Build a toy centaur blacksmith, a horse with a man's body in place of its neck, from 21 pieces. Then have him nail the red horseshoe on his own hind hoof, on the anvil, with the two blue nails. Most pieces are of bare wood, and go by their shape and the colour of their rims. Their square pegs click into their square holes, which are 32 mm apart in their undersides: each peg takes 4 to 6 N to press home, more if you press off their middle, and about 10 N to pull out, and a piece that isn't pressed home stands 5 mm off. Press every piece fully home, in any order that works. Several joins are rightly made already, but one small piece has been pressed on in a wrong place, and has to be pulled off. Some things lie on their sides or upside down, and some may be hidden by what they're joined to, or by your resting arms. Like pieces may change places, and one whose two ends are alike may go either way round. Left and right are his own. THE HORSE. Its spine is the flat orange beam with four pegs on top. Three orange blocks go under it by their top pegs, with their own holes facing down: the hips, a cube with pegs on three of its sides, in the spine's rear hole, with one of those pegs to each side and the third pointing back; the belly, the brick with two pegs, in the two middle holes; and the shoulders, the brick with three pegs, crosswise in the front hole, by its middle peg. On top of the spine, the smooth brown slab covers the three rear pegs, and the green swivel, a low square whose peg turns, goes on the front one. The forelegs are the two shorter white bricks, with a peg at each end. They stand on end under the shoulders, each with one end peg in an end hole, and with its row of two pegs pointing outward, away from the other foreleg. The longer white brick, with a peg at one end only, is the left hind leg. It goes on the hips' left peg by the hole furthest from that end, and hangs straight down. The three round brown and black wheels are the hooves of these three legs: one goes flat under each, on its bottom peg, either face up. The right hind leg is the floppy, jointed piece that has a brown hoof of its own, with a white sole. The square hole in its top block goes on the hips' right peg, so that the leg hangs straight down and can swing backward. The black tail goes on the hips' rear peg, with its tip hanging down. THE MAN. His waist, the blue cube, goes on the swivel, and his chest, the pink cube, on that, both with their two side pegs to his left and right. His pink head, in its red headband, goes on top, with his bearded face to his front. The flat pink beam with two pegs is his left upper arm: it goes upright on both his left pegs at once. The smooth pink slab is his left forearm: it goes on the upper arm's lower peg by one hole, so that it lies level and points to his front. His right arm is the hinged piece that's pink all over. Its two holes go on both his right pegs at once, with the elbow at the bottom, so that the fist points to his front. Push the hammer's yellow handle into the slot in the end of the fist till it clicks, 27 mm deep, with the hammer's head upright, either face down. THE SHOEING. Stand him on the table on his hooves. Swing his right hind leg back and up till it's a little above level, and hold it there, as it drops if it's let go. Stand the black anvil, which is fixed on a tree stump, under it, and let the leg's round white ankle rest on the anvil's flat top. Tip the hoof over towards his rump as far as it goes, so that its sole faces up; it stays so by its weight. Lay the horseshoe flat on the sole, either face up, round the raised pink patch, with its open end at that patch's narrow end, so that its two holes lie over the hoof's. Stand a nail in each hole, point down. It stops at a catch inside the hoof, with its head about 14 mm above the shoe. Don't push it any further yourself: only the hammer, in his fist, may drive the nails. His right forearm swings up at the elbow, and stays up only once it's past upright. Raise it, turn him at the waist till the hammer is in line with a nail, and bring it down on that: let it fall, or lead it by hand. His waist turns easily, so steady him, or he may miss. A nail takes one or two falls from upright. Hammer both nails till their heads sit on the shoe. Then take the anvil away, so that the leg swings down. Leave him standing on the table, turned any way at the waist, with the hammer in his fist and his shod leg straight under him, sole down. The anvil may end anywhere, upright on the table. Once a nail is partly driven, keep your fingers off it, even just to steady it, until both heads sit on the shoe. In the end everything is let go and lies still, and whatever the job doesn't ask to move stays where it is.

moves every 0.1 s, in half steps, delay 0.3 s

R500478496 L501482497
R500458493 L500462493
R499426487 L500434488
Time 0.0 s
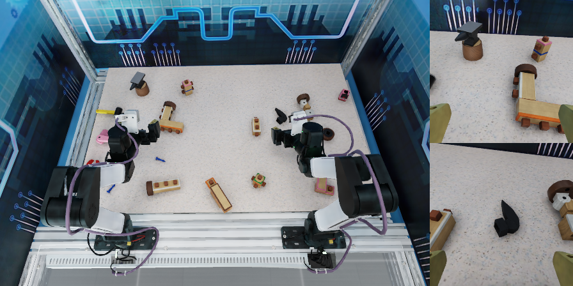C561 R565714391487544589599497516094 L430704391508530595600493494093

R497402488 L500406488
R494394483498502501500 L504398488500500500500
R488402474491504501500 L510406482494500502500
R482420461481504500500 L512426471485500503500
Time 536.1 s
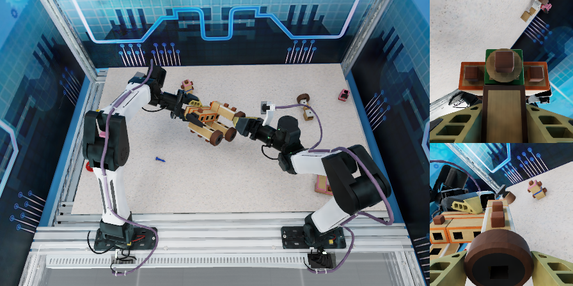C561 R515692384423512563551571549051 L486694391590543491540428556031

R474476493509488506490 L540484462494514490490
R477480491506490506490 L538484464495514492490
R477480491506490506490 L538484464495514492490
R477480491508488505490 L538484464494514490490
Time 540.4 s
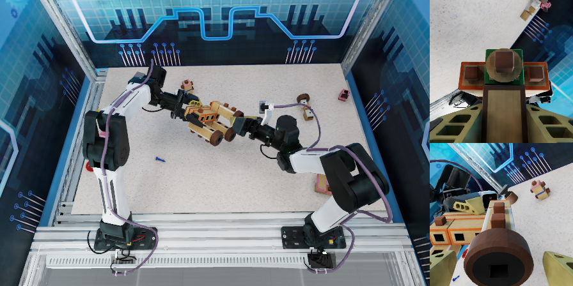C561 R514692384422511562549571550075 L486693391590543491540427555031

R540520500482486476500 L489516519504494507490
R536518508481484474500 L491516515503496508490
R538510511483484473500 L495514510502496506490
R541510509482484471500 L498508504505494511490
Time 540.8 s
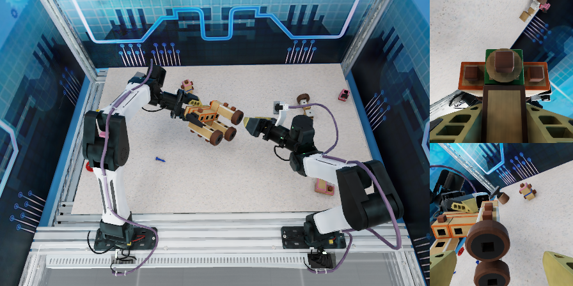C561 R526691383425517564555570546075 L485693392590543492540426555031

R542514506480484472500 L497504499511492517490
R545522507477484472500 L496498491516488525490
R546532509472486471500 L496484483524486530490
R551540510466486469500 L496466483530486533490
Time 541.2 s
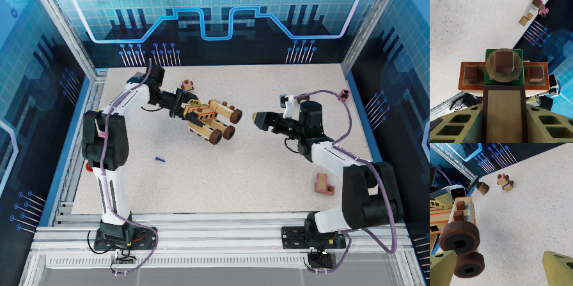C561 R535693388429534562565565539075 L484694394589545495541427554031

R557540511466488469500 L502462485535484537490
R565540513466490465500 L502468485538482540490
R570544512465492463500 L497478488537478543490
R545534500472492475500 L494488499529482534490
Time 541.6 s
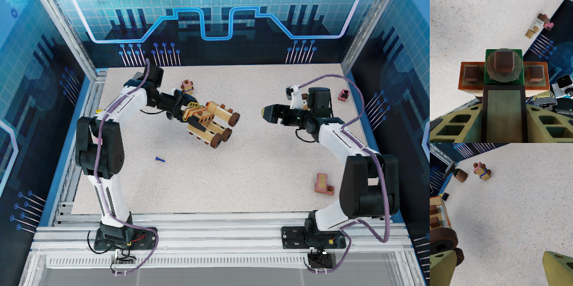C561 R545696394436552556575557533075 L483693391583556504547428551031

R548534500472492475500 L489486505532480534490
R554534503470494472500 L485484507535478537490
R544524510477494479500 L487484506531482530490
R550526508475496476500 L492472505535480532490
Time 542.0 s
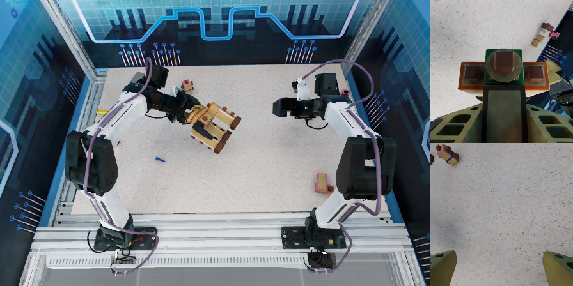C561 R556701398447570547584547526075 L484689386572568515556430545031

R556532507471496473500 L488468508539478535490
R543524508475496480500 L488476510534480531490
R551528510473498477500 L484472508537478531490
R558530508469498474500 L479468511540474536490
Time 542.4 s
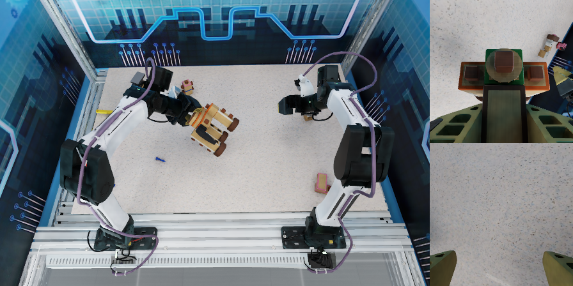C561 R564704402458582539591536522075 L483688384561575525563434541031

R544524505475498480500 L478474514536476529490
R553530504472500478500 L479464511539476532490
R560532502467500474500 L473464510542472535490
R545524504474500481500 L474468515537474531490
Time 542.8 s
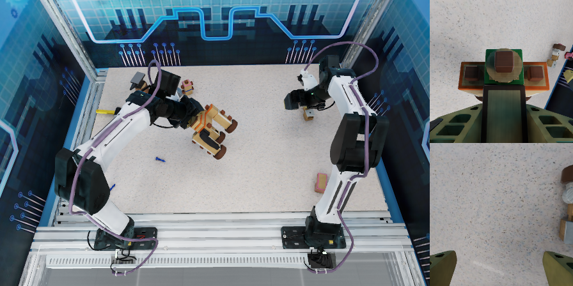C561 R573707408471590531595524520075 L484686381550579536570439537031

R550530501473500480500 L473462510540474533490
R554532492466500477500 L467460512543470537490
R561540506467500474500 L464456507549466542490
R561552499464502473500 L463450505550466544490
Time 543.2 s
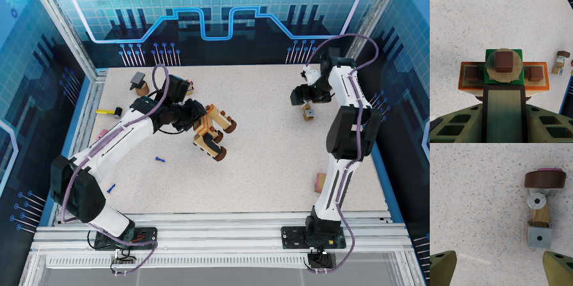C561 R582710412484596523598513517075 L484683379539580546576444534031

R544546479468502483500 L458454513543468534490
R524548470473500491500 L453454519541468531490
R508546469480500499500 L453454519540468529490
R502548477487500501500 L456452516540470529490
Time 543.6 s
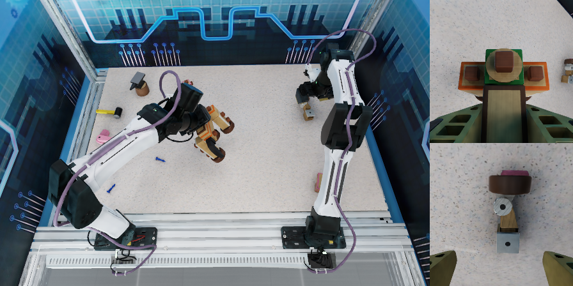C561 R591714418498599514599500516075 L485681375524578557583452530031

R498554482488500503500 L463452512538472526490
R500542493495500503500 L462452515536474522490
R499524503 L459450514538472523490
R498518501 L458446513539472525490
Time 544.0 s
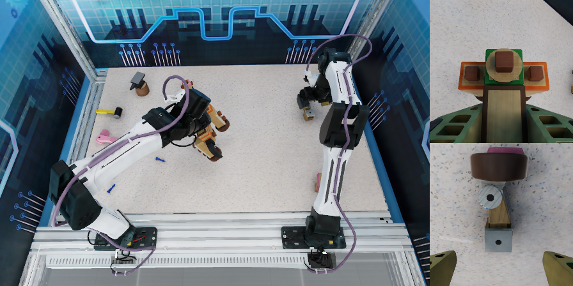C561 R593720414502600506599497516075 L484680375513575564586459531031

R497512499 L462444510542472528490
R498512497 L460448511538474523490
R498510497 L458446513539472525490
R498508497 L458446513541470526490
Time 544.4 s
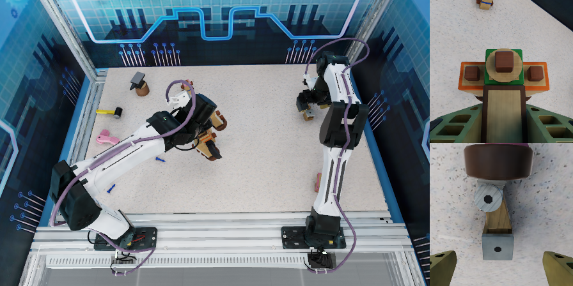C561 R593723414502600506599497516075 L484678374506572569588463531031

R498508497 L458448513539472525490
R498508497 L462452515535474521490
R497508495 L461456518531476516490
R498508497 L462458519529478515490
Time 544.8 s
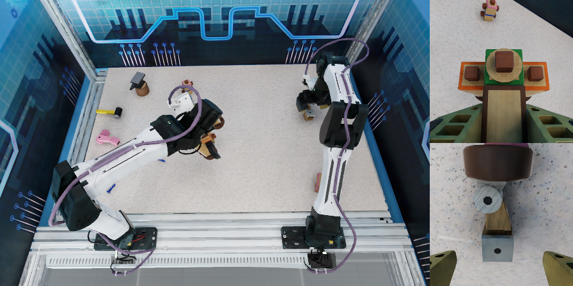C561 R593723415502600506599497516075 L483676372499567574589467531031

R497508495 L466460517527480513490
R495508496 L468460516527480513490
R495508496 L468460516527480513490
R495506496 L468460516527480513490
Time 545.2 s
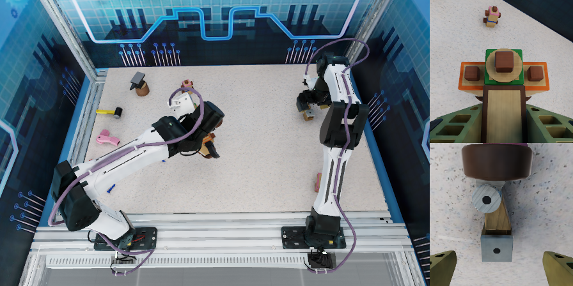C561 R594723414502600506599497516075 L482676372496565576589468532031

R496506498 L468460516527480513490
R496506498 L468460516526480514490
R496506498 L468462516525482513490
R496506498 L469464518525482513490
R495506496 L469464518524482511490
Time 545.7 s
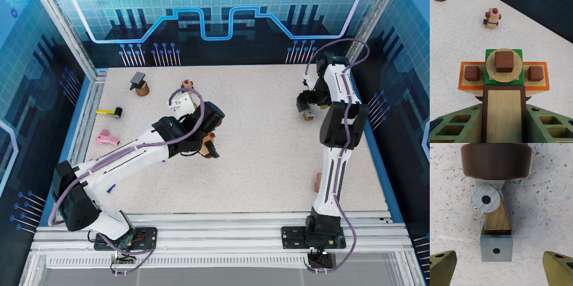C561 R594723414502600505599497516075 L482675372496564577589468532031

R495506496 L469464518524482511490
R496506498 L469464518524482511490
R496506498 L469464518524482511490
R496506498 L469464518524482511490
R496506498 L470466517524482511490
R494506499 L474468515521484510490
R494506499 L477470512519486507490
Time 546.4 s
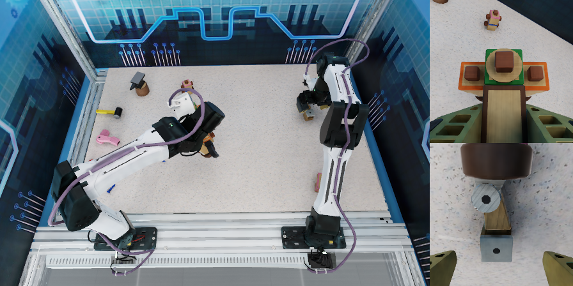C561 R594723414502600505599497516075 L482675372494563577589469532031

R494506499 L479474511516488506490
R494506499 L481474512516488506490
R496506498 L481474512516488506490
R496506498 L481474512516488506490
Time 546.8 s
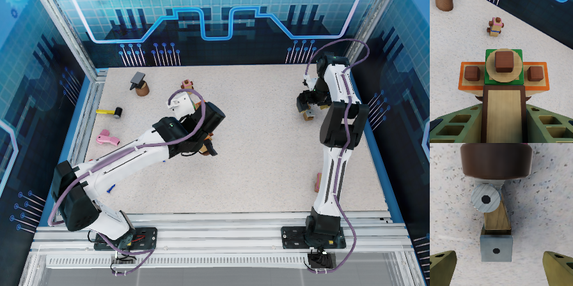C561 R594723414502600505599497516075 L481674373492561579589470533031

R494506499 L481474512516490506490
R496506498 L483474511516490506490
R494506499 L485476510515490505490
R494506499 L485478510514490503490
R494506499 L485478510512490504490
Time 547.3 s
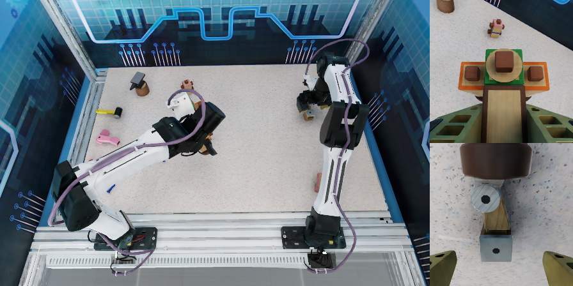C561 R594723414502600505599497516075 L480674373491560579589470534031

R494506499 L485478510512492504490
R495518496498502504500 L485478510512492504490
R495530496 L485478510512492504490
R495536496 L485478510512490504490
R496532500499504503500 L485478510512490504490
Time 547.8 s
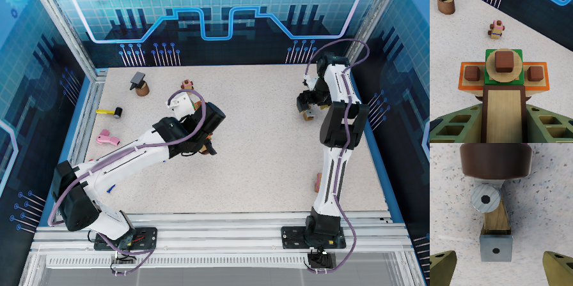C561 R594723414502600505599497516075 L480673373490560579589470534031

R496524505 L487480509512492504490
R496518505 L488480508511494502490
R497520502 L490482506511494502490
R497520502 L490482506510494501490
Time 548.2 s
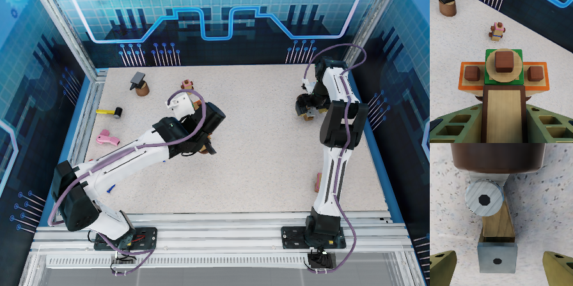C561 R593728413502600503599497516075 L480673373489559580589470534031

R497522502 L490482506511494502490
R497524502 L490482506511494502490
R497522499 L490482506510494501490
R496518498 L490482506510494501490
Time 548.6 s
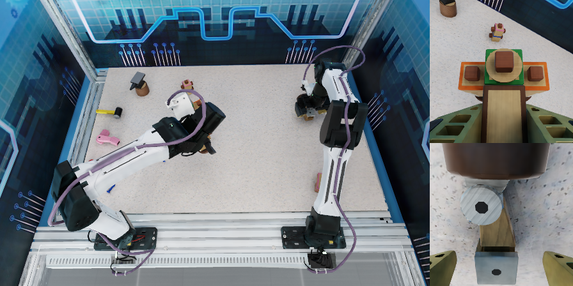C561 R594730414502600504599497516075 L479673373489559580589470534031

R497514499 L490484506508494502490
R497512499 L490482506508494502490
R497510499 L490484506508494502490
R496510498 L490482506510494501490
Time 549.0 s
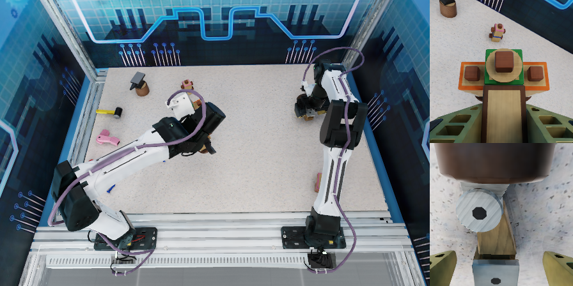C561 R594731414502600505599497516075 L479673374489559580589470534031

R496512498 L490482506508494502490
R496512498 L490484506508494502490
R496510498 L490482506508494502490
R496512498 L490482506508494502490
R496512498 L490482506508494502490
R496512498 L490484506508494502490
R496512498 L490484506508494502490
R496510498 L492484505508494502490
R496510498 L492484505508494502490
R496510498 L492484505508496502490
R496508498 L493486504507496500490
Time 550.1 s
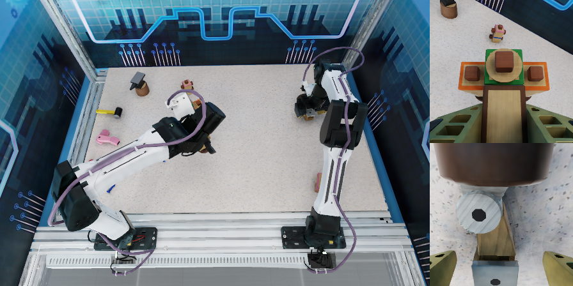C561 R594731414502600505599497516075 L479673374488558580589470535031

R496508498 L493486504507496500490
R496508498 L493486504507496500490
R496508498 L493486504507496500490
R496508498 L493486504507496500490
R498508497 L493486504507496500490
R498506497 L495486503507496500490
L497490502506498501490
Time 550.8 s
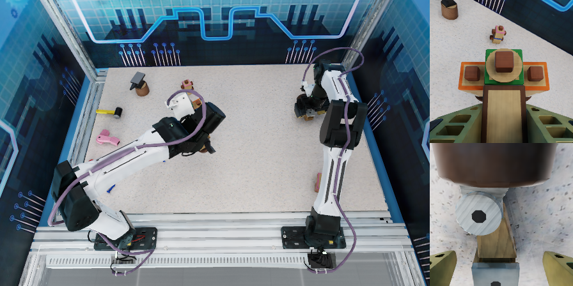C561 R593732414502600505599497516075 L479672374488558581589470535031

L498492501
L500496500
hold
hold
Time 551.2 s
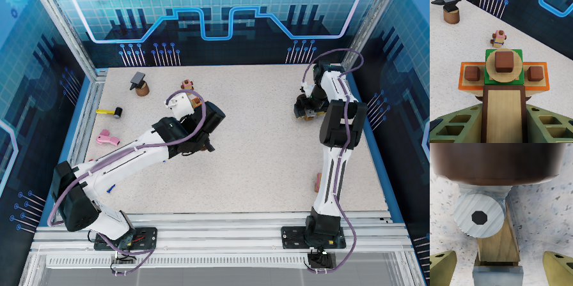C561 R593733414501600504599498515075 L478671374486556582589470535031

R500500500500502500460
R501498502500502500460
R501498502500500500461
R501498502500500500481
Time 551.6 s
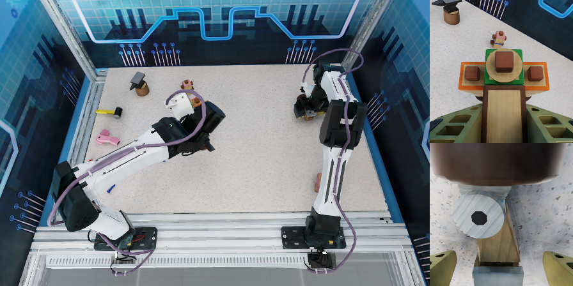C561 R593733414501600504599498515066 L478671374486555582588470536031

R501498502500500500487
R500498500500500500487
R500498500500500500487
hold
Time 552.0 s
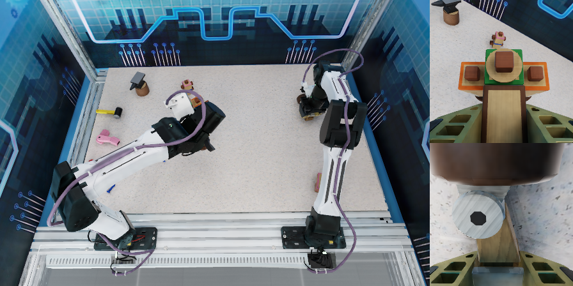C561 R593733414501600504599498514031 L478670374486555582588470535031

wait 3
R500470500
R500442500
R483418499500504504490
R465404497500510512490
R456420488499510513490
R434440478494516520490
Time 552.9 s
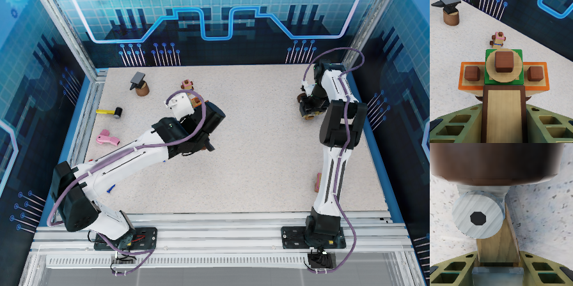C561 R593730414501600504599498514031 L478670374486555582589470535031

R412454473493518526490
R406452479496516527490
R398446482497518528490
R397440476496522531490
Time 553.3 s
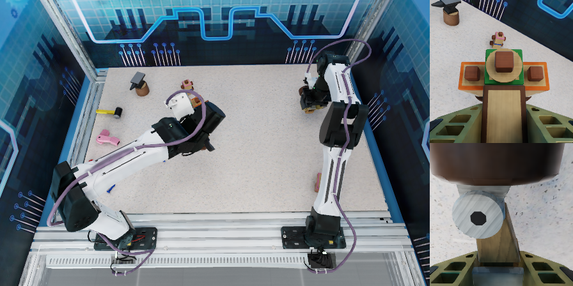C561 R590722414495600505600505505031 L478670374486555582589470535031

R410438475498522527490
R406430472497522528490
R402418477498524530490
R412418481501520528490
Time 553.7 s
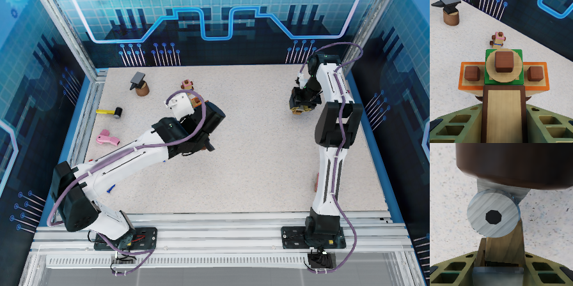C561 R577723412482598501598518495031 L478670374486555582589470535031

R406418472497520528490
R403420467493522530490
R413422472496518527490
R410420467492518529490
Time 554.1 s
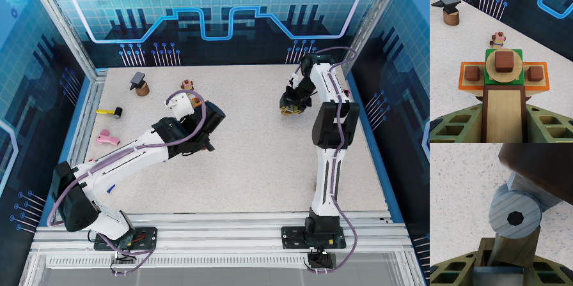C561 R565720409470595499594529482031 L478670374486555582589470535031

R406416465491520530490
R419420466493518526490
R416416461490518528490
R412414459489518531490
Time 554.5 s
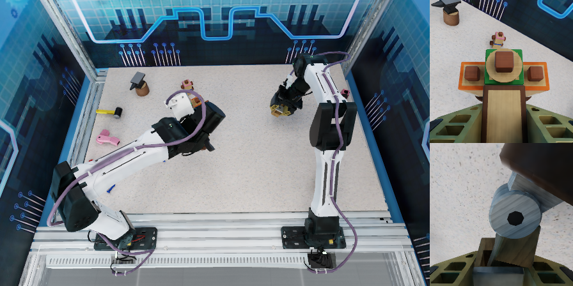C561 R554716405459591496587538469031 L478670374486555582589470535031

R424420466491516527490
R419416462488516529490
R415412460486516530490
R427418464488512526490
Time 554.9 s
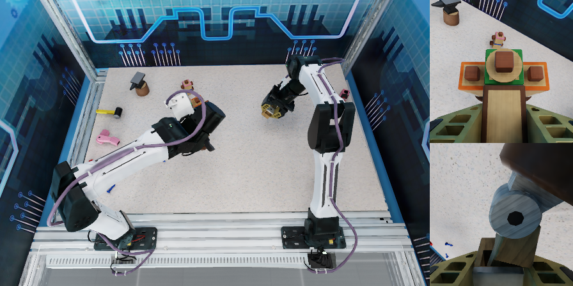C561 R544712400449586492579543456031 L478670374486555582589470535031

R424414459487512527490
R420410454482514531490
R434416457486512526490
R429410453484512527490
